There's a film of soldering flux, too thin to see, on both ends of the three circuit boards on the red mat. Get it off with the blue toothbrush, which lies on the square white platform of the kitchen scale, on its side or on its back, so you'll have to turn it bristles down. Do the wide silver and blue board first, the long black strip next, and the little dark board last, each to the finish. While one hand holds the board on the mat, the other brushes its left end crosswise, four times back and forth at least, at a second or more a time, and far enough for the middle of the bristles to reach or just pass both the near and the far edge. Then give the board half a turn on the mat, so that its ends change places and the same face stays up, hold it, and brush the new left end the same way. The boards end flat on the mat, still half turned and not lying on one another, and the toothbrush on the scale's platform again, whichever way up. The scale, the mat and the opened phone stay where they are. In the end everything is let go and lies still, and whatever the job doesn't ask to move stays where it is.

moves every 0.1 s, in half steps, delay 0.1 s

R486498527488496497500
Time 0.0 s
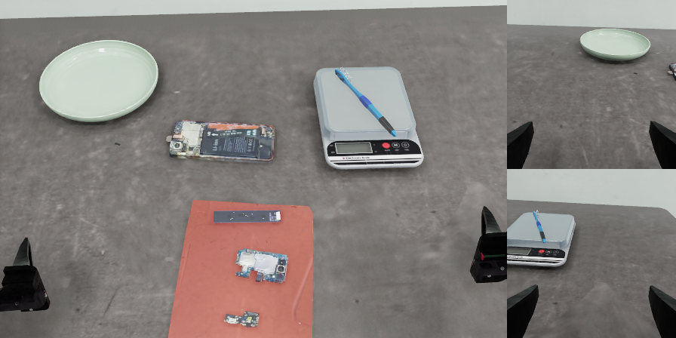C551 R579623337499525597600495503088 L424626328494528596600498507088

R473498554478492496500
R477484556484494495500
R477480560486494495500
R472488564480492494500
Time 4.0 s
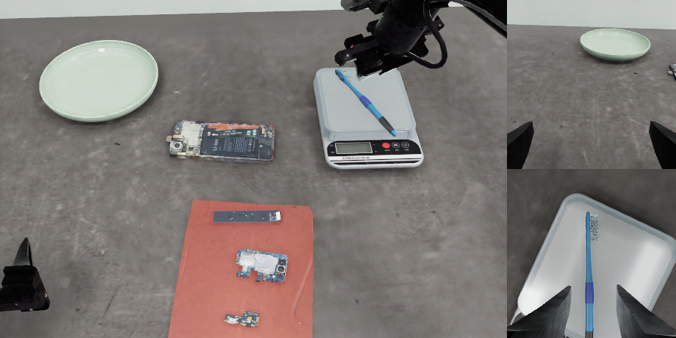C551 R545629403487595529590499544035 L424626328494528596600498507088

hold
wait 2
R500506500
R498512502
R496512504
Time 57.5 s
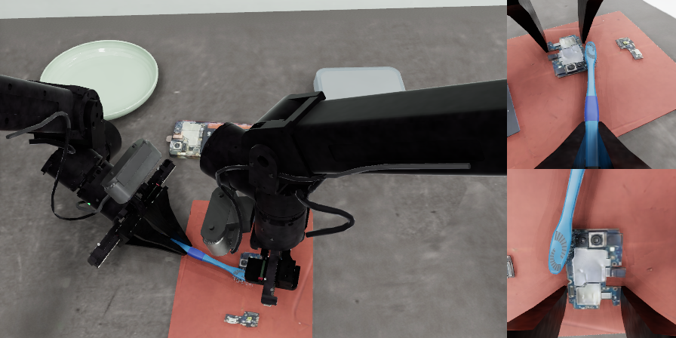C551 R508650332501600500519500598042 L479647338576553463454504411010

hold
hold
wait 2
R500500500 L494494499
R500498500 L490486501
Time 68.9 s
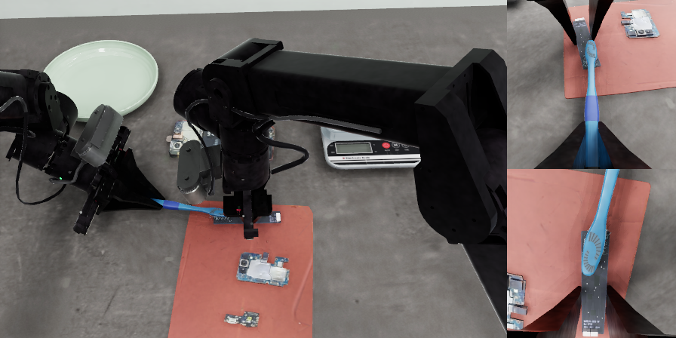C551 R499650353503600499497501600019 L469647357583554486481504402010

L498504518
L497504510
L498502502
L499502492
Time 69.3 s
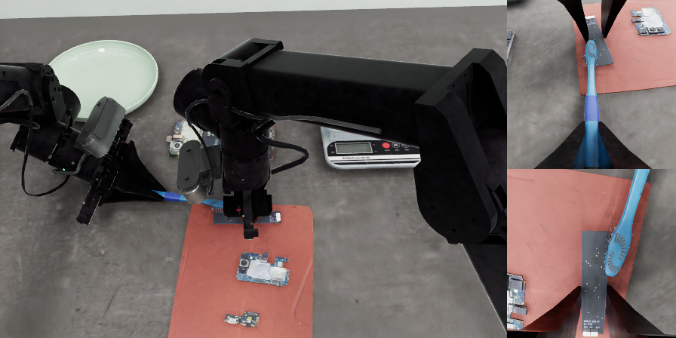C551 R499650353503600499497501600019 L469647360583554486481504402010

L497502486
L498502478
L498500474
L498498476
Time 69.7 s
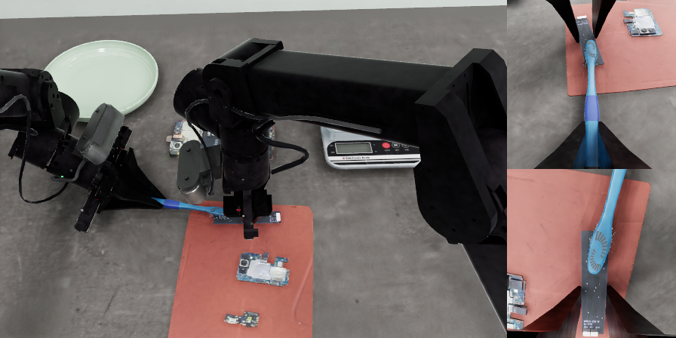C551 R499650353503600499497501600019 L469648357583554485481502402010

L500498482
L499500492504500504491
hold
L499500506
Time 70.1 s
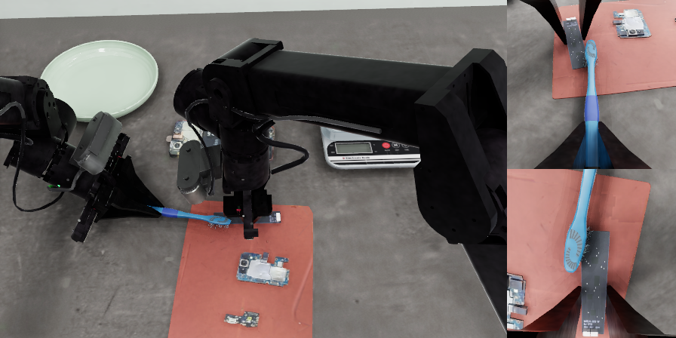C551 R499650353503600499497501600019 L469647354583555486481504402010

L501500514
L500500524
L500502526
L500504520
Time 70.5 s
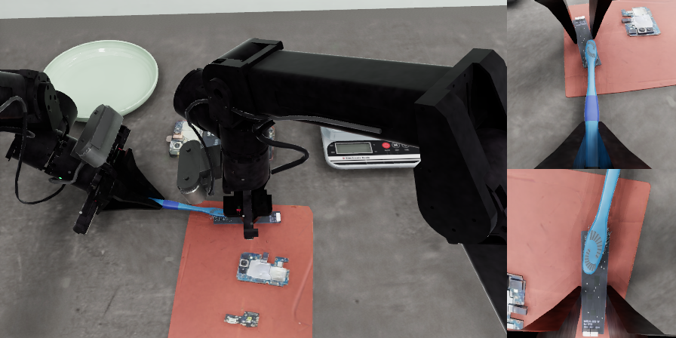C551 R499650353503600499497501600019 L469647358582555487481505402010

L499504516
L499504508
hold
L499502492
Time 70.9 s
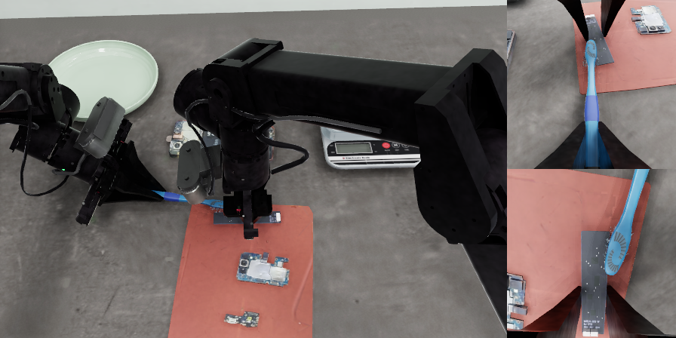C551 R499650353503600499497501600019 L469647360582555487481505402010

L499502486
L500502476
L498500472
L500500476
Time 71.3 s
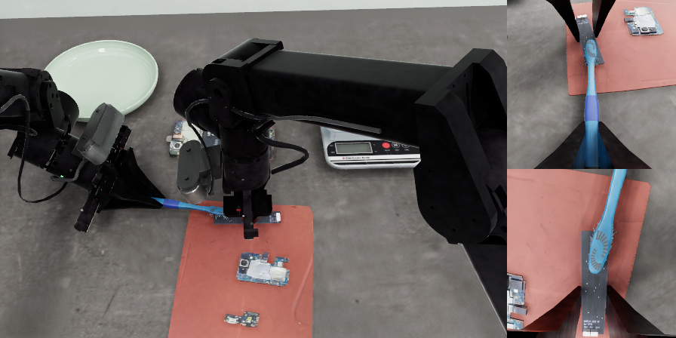C551 R499650353503600499497501600019 L469648357582555486481503402010

L500500482
L501500490502500504491
hold
L499500508
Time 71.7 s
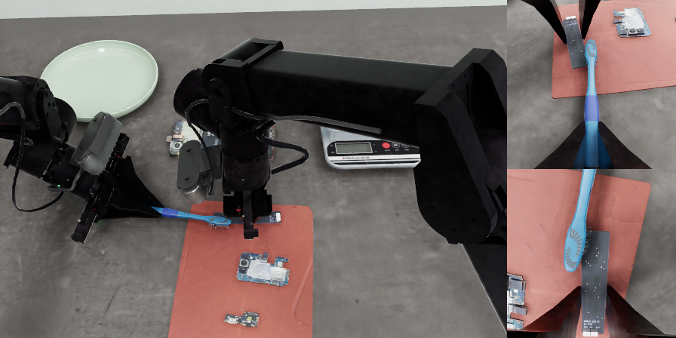C551 R499650353503600499497501600019 L469647354582555486481503402010

L499500514
L500500522
L498504526
L498504524
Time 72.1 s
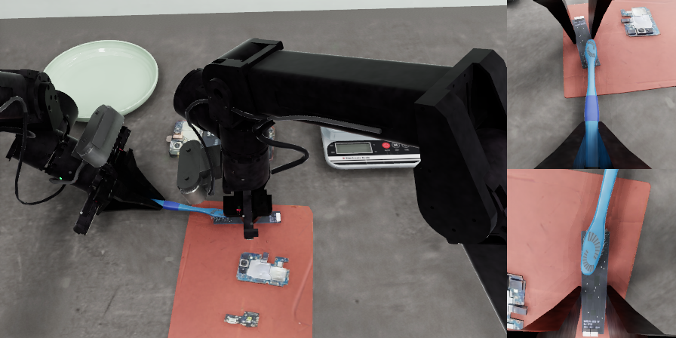C551 R499650353503600499497501600019 L469647357582556487481505402010

L498504518
L497502508
L498502502
L497504494
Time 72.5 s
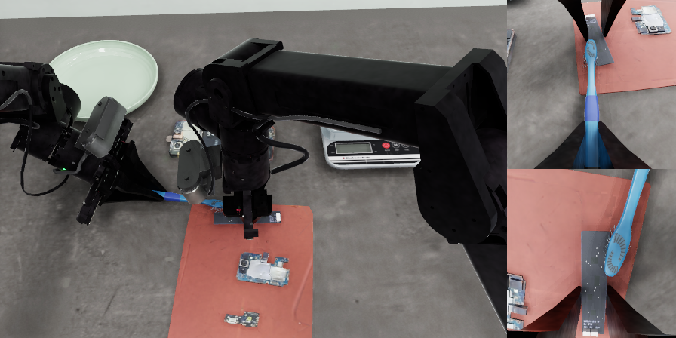C551 R499650353503600499497501600019 L469647360582556486481504402010

L497504486
L498504476500500504491
L498500474
L498500478
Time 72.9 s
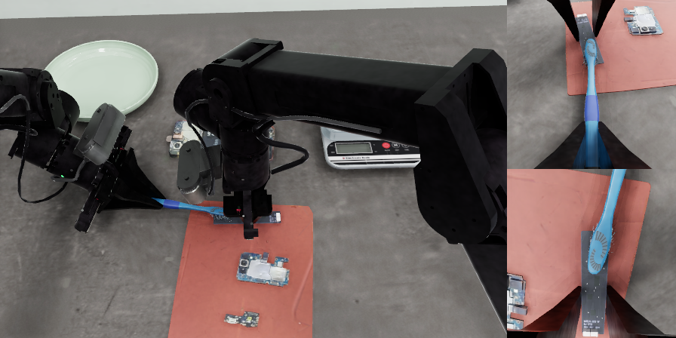C551 R499650353503600499497501600019 L469648357582556486481503402010

L500500480
L501500490
hold
L499500508
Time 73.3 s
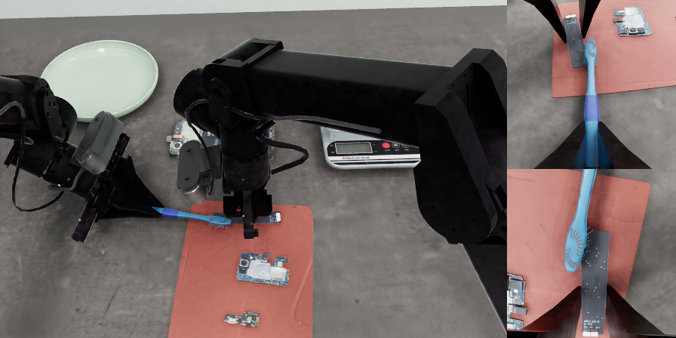C551 R499650353503600499497501600019 L469648354582556486481503402010

L499500514
L500500522
L498504526
L498502524500500504491
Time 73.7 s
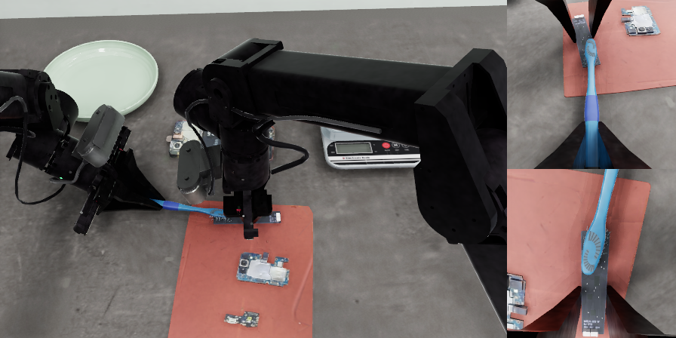C551 R499650353503600499497501600019 L469647357582556487481504402010

L498502518
L499502510
L498504502
L499504488
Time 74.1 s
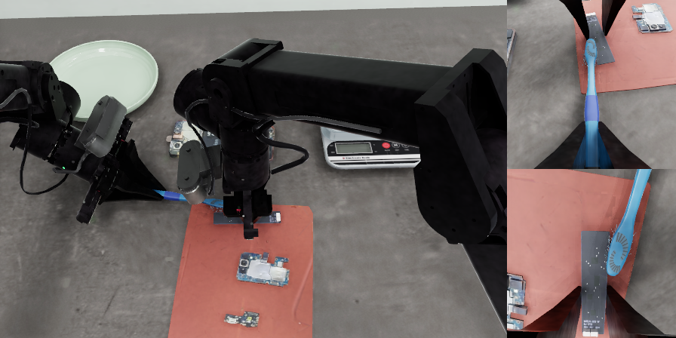C551 R499650353503600499497501600019 L469647361581557487481505402010

L500504480
L500502480
L499500490
L499500490
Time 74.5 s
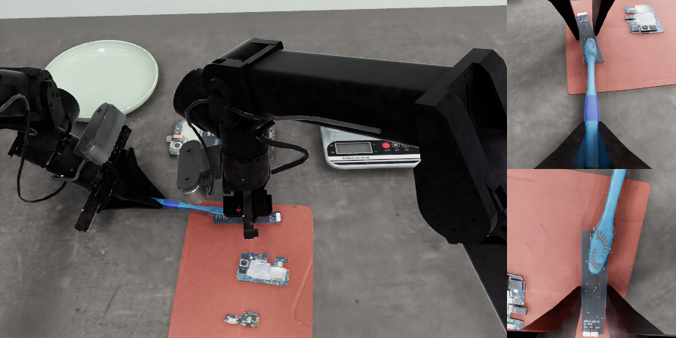C551 R499650353503600499497501600019 L469648357581557486481503402010

L499500486
L499500484
L501500486
L501500490
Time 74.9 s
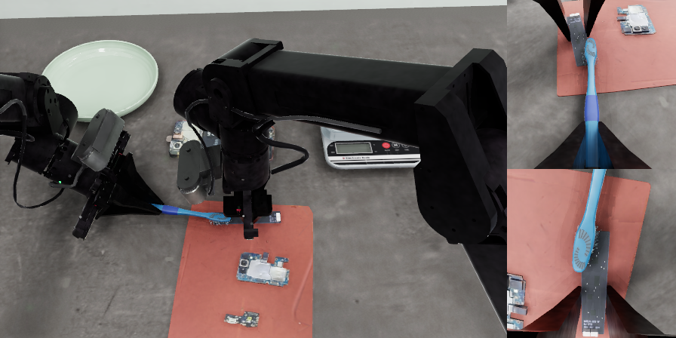C551 R499650353503600499497501600019 L469648355581557486481503402010

hold
hold
hold
hold
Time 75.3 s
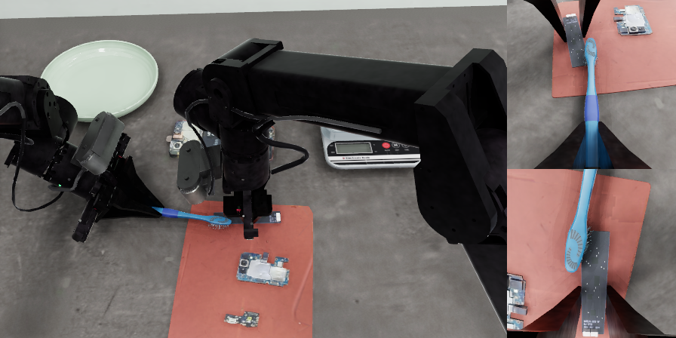C551 R499650353503600499497501600019 L469648354581557486481504402010

hold
hold
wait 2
L494492499
L490484499
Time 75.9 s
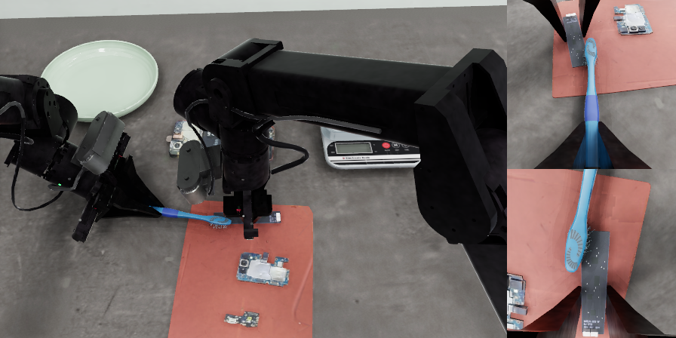C551 R499650353503600499497501600019 L469647354581557487481504402010

R500490500 L484478501
R500480500 L482474502
R500478500500518500500 L476478500
R502478498500534500500 L474482500
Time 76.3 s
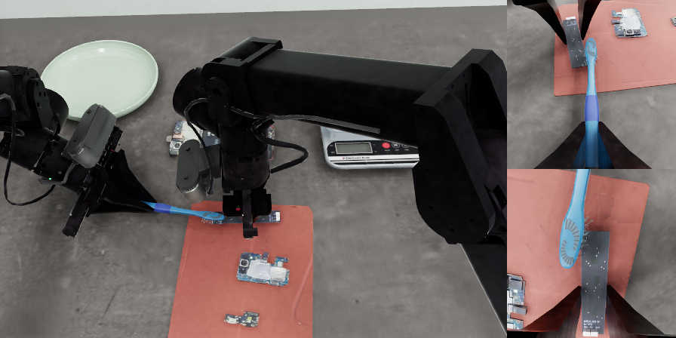C551 R499649354502600499498501600019 L466644354581558487481503402010

R502484496500574500500 L478490500
R502486498500606500500 L486492499
R502486500502626500500 L492494497500498502491
R502486500502630500500 L496492498499496506491
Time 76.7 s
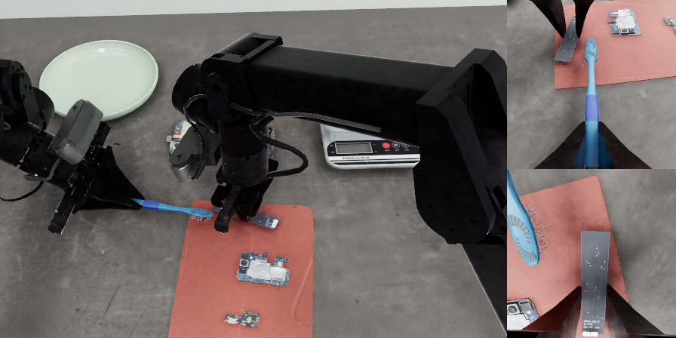C551 R499648353503600499545500589019 L463642353580558487481504402010

R502488500502632498500 L498490498499494508491
R502488502502632498500 L500492498499494508491
R504488502502632498500 L502494498499494508491
R506490503502632498500 L502494498501494508491
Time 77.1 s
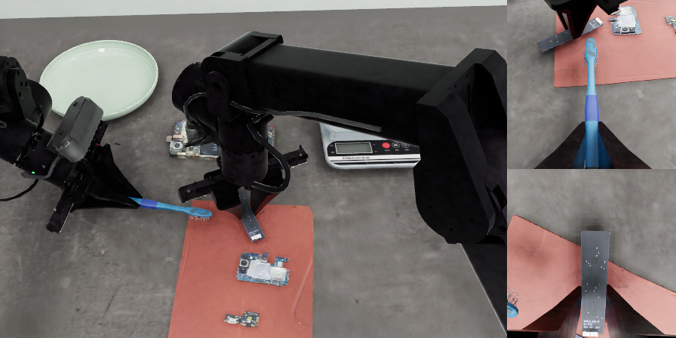C551 R498648353502600497596499529019 L462641353578562489484503401010

R506490503502632498500 L502492498501494508491
R506486505504632496500 L500492500499494506491
R506484505504632496500 L500492500499494506491
R505484506504632496500 L500492498499494508491
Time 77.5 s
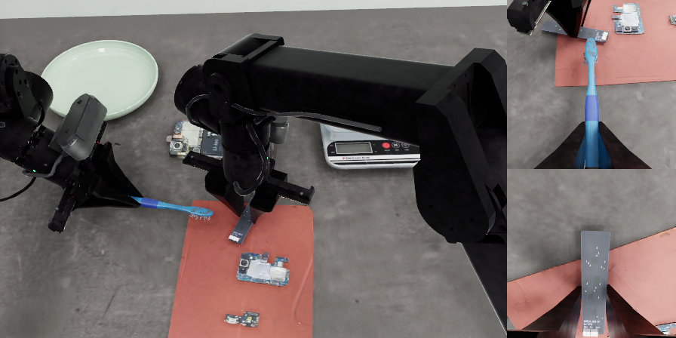C551 R499649352502600495587496450019 L463639352575566492487502401010

R506484505504632496500 L502492498501496508491
R506484505504632496500 L502492498501496508491
R506492505504602496500 L500492498499494508491
R508498503504572498500 L500492500499494506491
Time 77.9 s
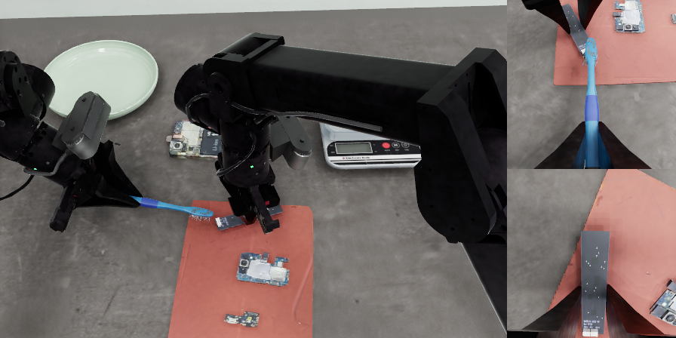C551 R498649352501600495526495403019 L463638352571570494490502401010

R508500503504538498500 L502500500
R506498505504518496500 L502506500
R508500503502506496500 L502510502
R508502503 L504512504
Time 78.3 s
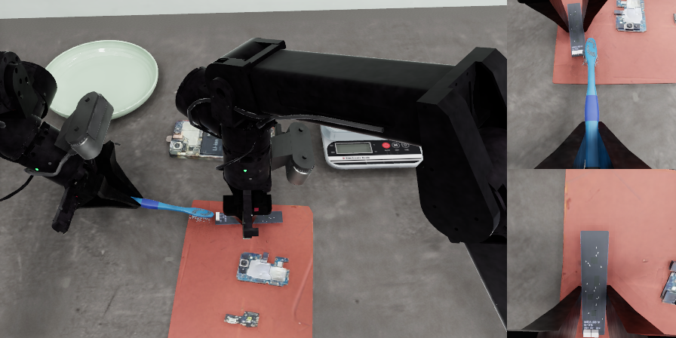C551 R498650352500600496503496400019 L463638351569572495492501400010

R508502503 L504508502
R508502501 L502506502
R510502499
R510502501
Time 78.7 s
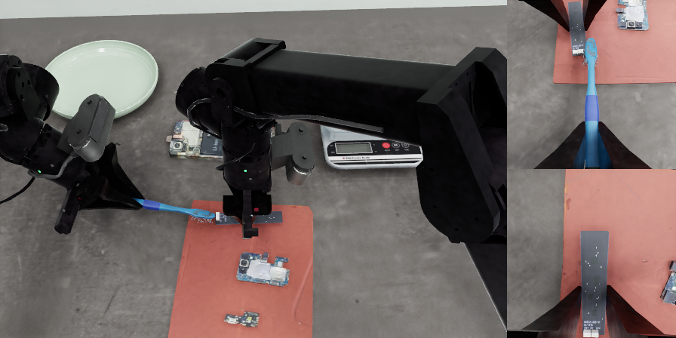C551 R498650352499600496503496400019 L463639351569572495492502400010

R510502501
R510502501
R510502501
R508502501
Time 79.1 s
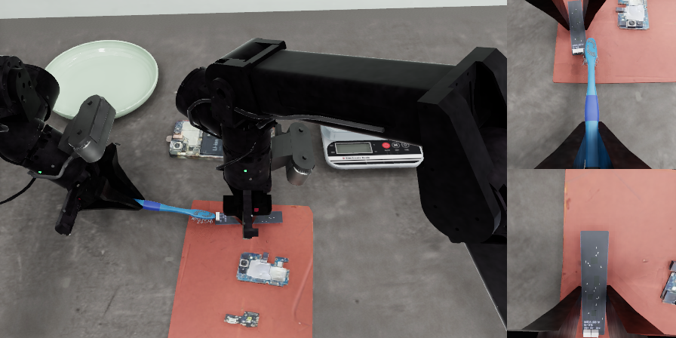C551 R498650352499600497503497400019 L463639351569572495492501400010

R508502501
R508502501
R508502501 L509498511
R508500501 L516498519
R508500501 L520498520
R508502503 L519498514
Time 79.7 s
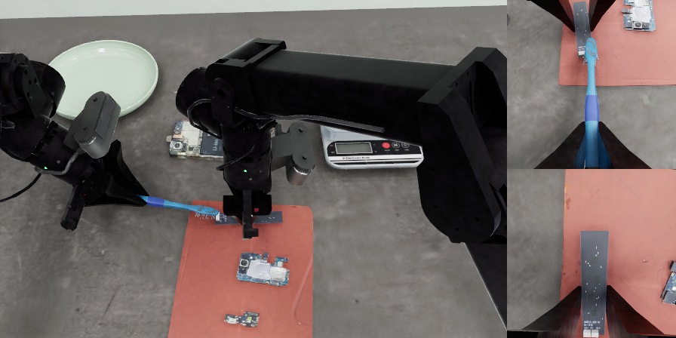C551 R498650352499600497503497400019 L465640354569572495492501400010

R508502503 L517500510
R508502503 L515500509
R508502501 L511500509
R508502501 L511502507
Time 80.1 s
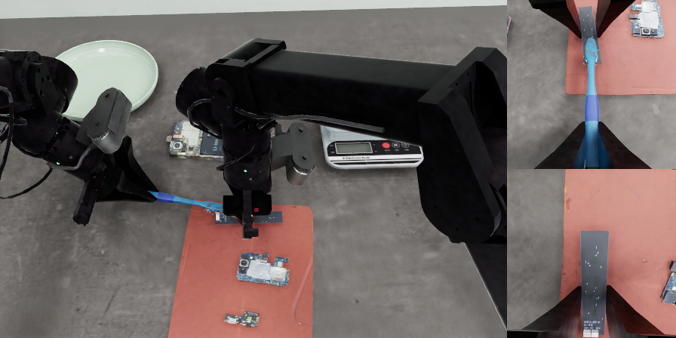C551 R498650352499600497503497400019 L468640355569572495492501400010

R508500501 L514504505
R508500501 L514504505
R508502503 L508502503502500502491
R508502503 L504500502502500504491
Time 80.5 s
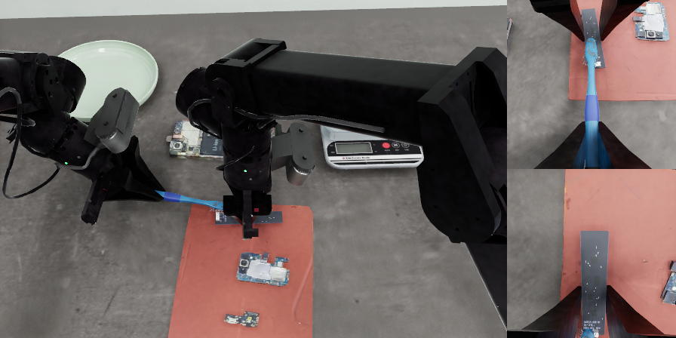C551 R498650352499600497503497400019 L470641356569572495492501400010

R508500503 L500500502501500506491
R508502503 L500500500501500506491
R508502503 L500498502501500506491
R508500503 L500496502501500506491
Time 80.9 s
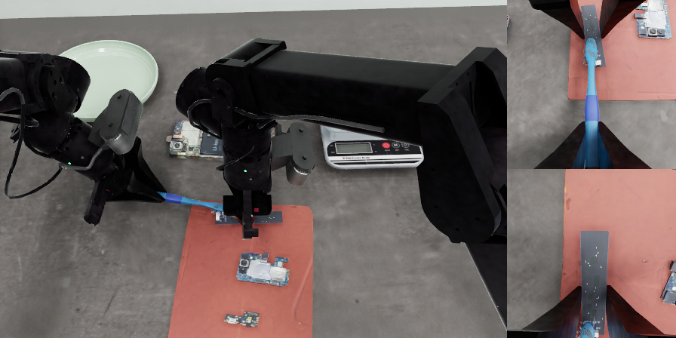C551 R498650352499600497503497400019 L470642356567574495492501400010

R508500503 L500496502501500506491
R508502503 L500496500501500506491
R508502503 L500498500501500506491
R508502503 L500500500501500506491
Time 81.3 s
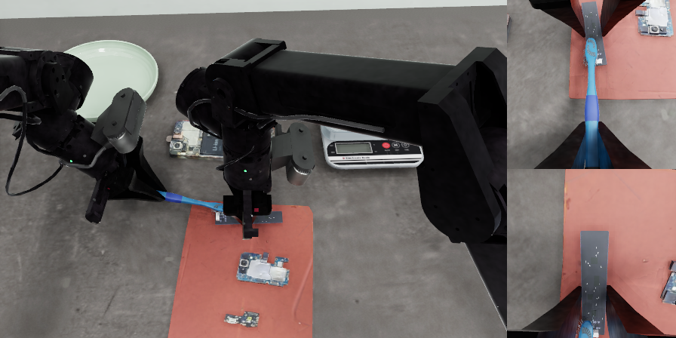C551 R498650352499600497503497400019 L470641356565576496492501400010

R508502503 L498500500499498506491
R508500503 L498500500499498508491
R508500503 L498502500501500508491
R508500503 L498502500501500508491
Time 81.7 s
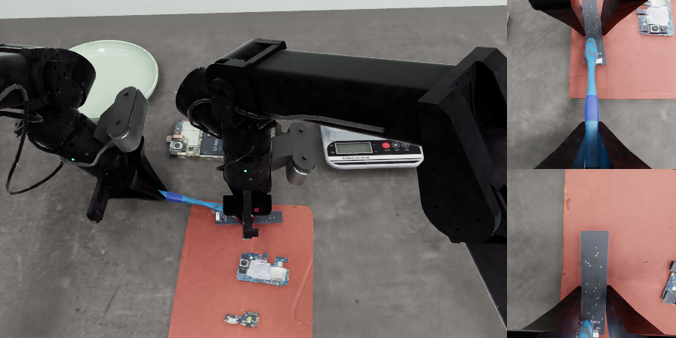C551 R498650352499600497503497400019 L470641356563577496492501400010

R508500503 L500500500500500500491
R506502503
R506500503
R508500503
R504500500 L501502506
R502500500 L501504510500500496491
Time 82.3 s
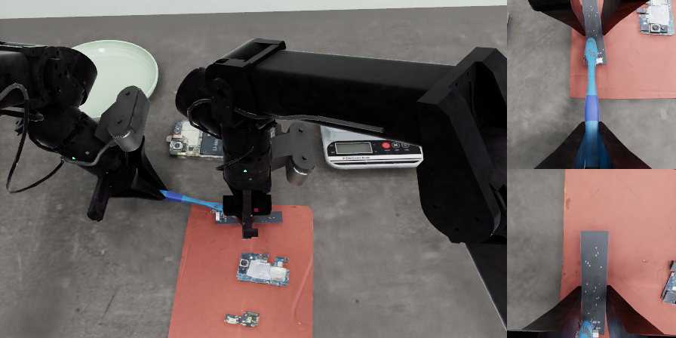C551 R498650352500600497503497400019 L470641356562578496492501400010

L501504508503498494491
L502504504503498494491
L503506494503498494491
L503506486501498494491
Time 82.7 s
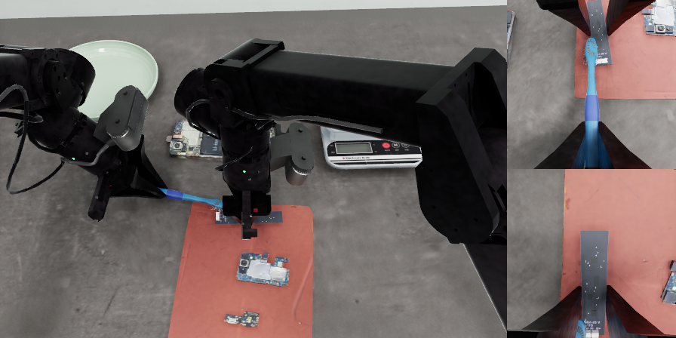C551 R498650352500600497502497400019 L470641357565576497493503400010

L502506478
L502504474
L502502476
L502500480
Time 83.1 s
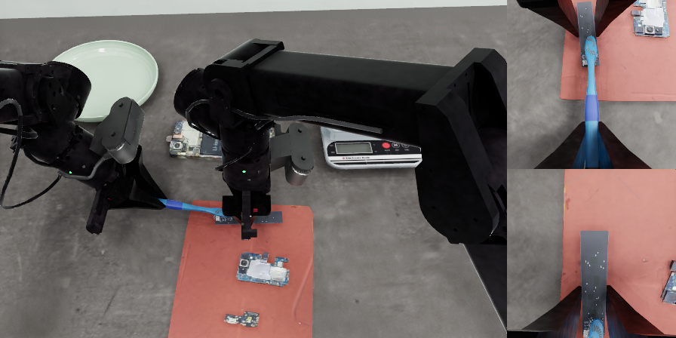C551 R498650352500600497502497400019 L470642353566575498494502400010

L503500488
L502500496
L501498506
L501498512
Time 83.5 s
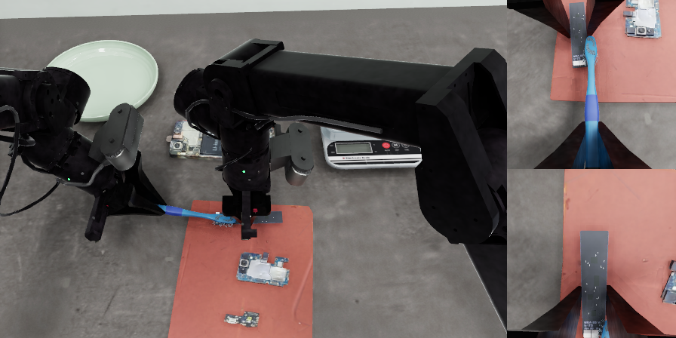C551 R498650352500600497502497400019 L470642351566575498494502400010

L500498522
L500502526
L498502522500500502491
L498502518
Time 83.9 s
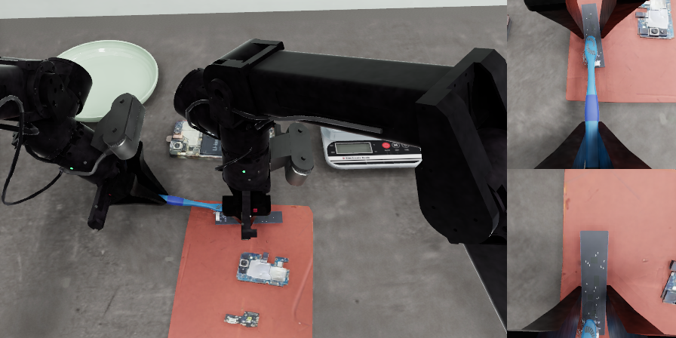C551 R498650352500600497502497400019 L471642356566575498494503400010

L499502510
L498504504
L499504494
L499504488
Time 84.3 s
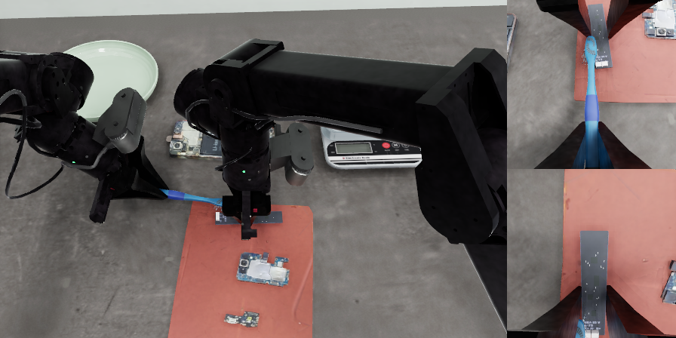C551 R498650352500600497502497400019 L471642357566575498494503400010

L498504478
L500502474
L502502478
L502502482
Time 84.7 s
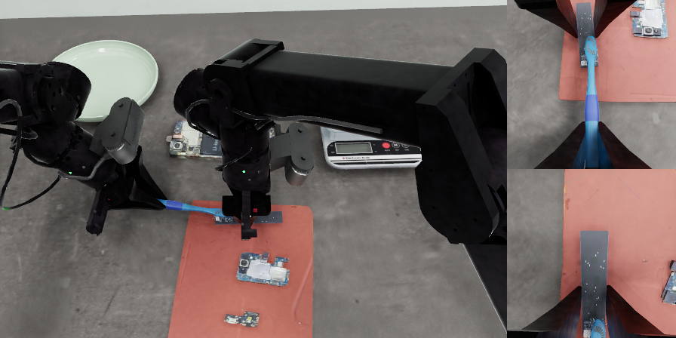C551 R498650352500600497502497400019 L470642353566575497494502400010

L501500492
L500500498502500504491
L499500506
L499500514
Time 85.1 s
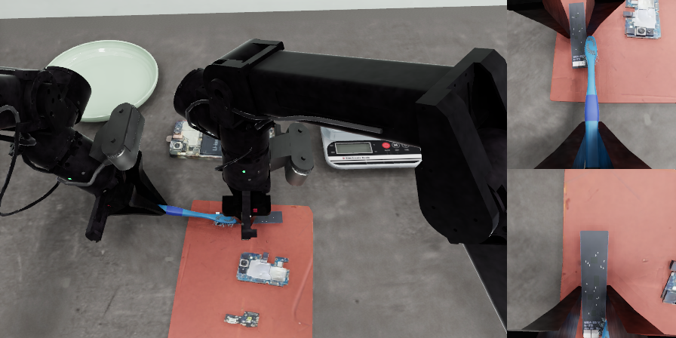C551 R498650352500600497502497400019 L471642351566575498494502400010

L500500522
L498504524
L496504522
L496504518
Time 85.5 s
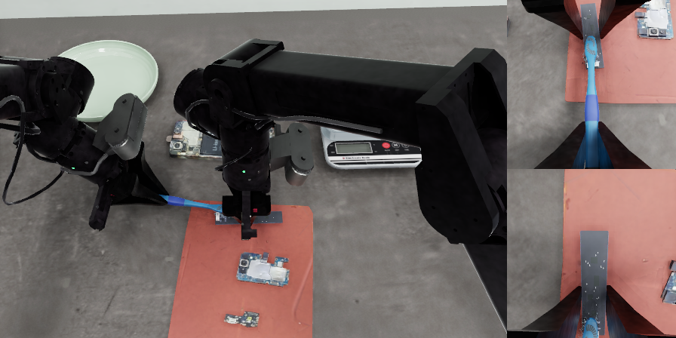C551 R498650352500600497502497400019 L471642355566575498494503400010

L497504510
L498504504
L499504494
L499504488
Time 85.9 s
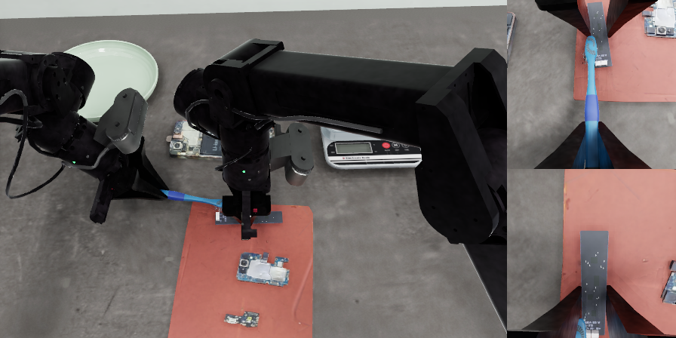C551 R498650352500600497502497400019 L471642357566575498494503400010

L498504480
L500500474
L500500476
L502502482
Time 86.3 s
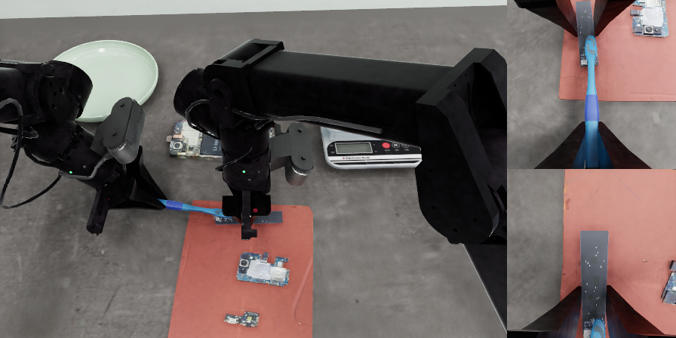C551 R498650352501600497502497400019 L470642353566575497494502400010

L501502492
L500502498502500504491
L499500506
L501500514
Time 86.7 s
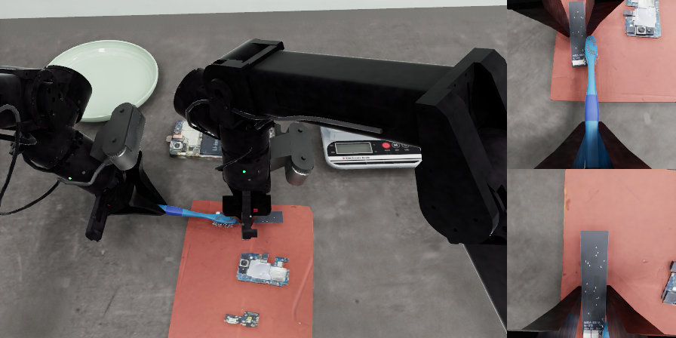C551 R498650352501600497502497400019 L470642351565576498494502400010

L500500522
L498504524
L498504522
L496504520
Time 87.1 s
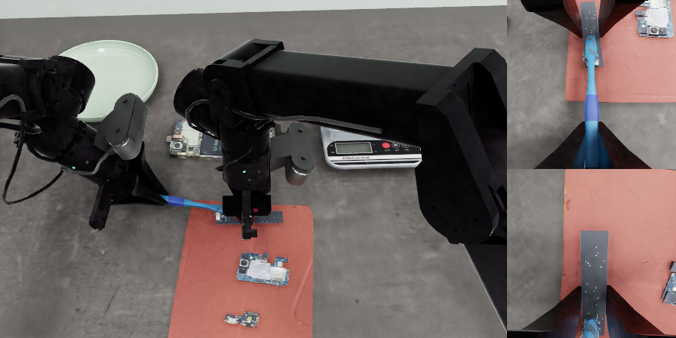C551 R498650352501600497502497400019 L471642355565576498494503400010

L497504510
L498504502
L499504494
L499504488
